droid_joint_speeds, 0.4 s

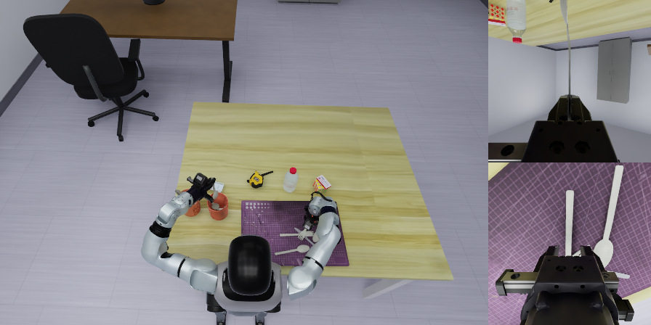R joints -85 -49 124 53 3 -60 43, 314 -241 47, -2 0 -100, -47 -88 1, 29. L joints -48 77 -6 -14 -97 58 1, 340 169 299, 81 -50 -32, 52 85 -2, 1. Camera -184 20 1184, 57 4 -82, 9 -100 1

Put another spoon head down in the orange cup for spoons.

[0.00, 0.00, 0.00, 0.00, 0.00, 0.00, 0.00, 0.62, 0.76, -0.24, -0.29, -0.09, 0.74, -0.83, -0.23, 1.00]
